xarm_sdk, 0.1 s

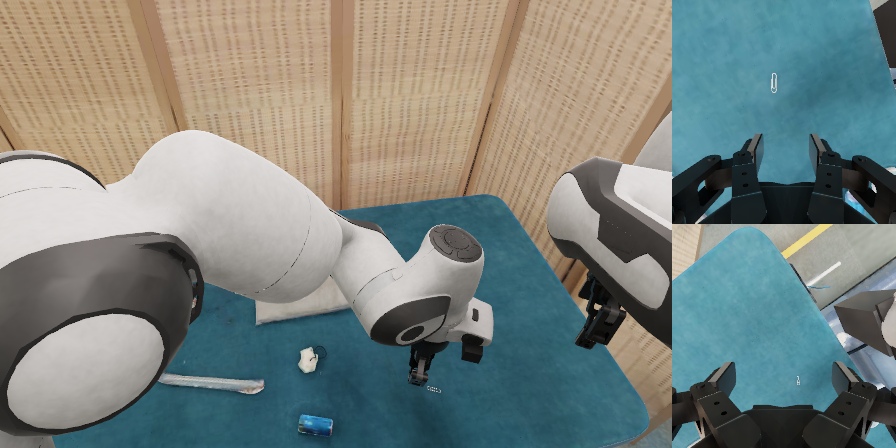R 294 -400 299, -3 -1 -100, -90 44 2, 85. L 322 -182 112, 2 1 -100, -96 28 -1, 42. Camera -53 -23 832, 72 -2 -70, -2 -100 1
right.set_servo_cartesian([293.9, -399.6, 299.2, 178.9, -1.0, -116.3])
right.set_gripper_position(850)
left.set_servo_cartesian([322.3, -182.3, 112.2, -179.1, 0.9, -106.0])
left.set_gripper_position(418)

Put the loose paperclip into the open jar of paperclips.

right.set_servo_cartesian([290.3, -402.0, 299.2, 178.6, -1.5, -116.8])
left.set_servo_cartesian([329.0, -228.6, 50.5, -180.0, 0.3, -107.0])
left.set_gripper_position(423)
